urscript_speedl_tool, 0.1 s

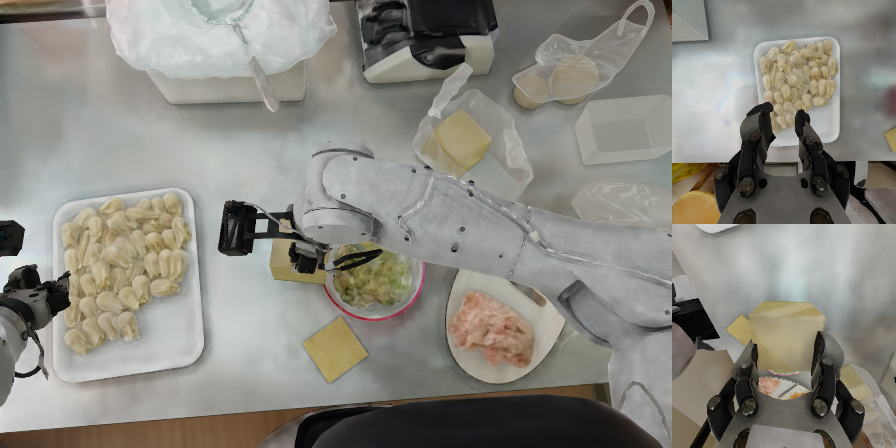R -54 836 227, -26 97 2, 7 0 100, 73. L -406 813 166, -4 82 57, 100 0 7, 29. Camera 1005, 0 95 30, 100 0 0

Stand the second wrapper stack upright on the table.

speedl(in_tool([0.127, 0.004, 0.231, 0.14, -0.01, -0.48]), a=5) # right
rq_move(127) # right
speedl(in_tool([0.000, 0.000, 0.000, 0.00, 0.00, 0.00]), a=5) # left
rq_move(193) # left
